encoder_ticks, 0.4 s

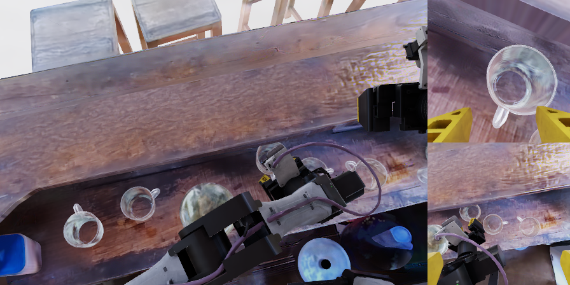R joints -13 78 99 -83 -7 -12, 279 -287 446, 47 1 -88, 0 -100 -1, 94. L joints -67 147 107 -48 -44 -100, 290 -155 98, 66 24 -71, 49 -86 16, 52. Camera 50 17 940, 36 -3 -93, -8 -100 0
1895,2937,3172,1100,1972,1915,94,1285,3718,3267,1503,1542,910,52

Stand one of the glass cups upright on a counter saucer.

1895,2937,3172,1100,1972,1915,94,1297,3727,3268,1486,1529,897,51
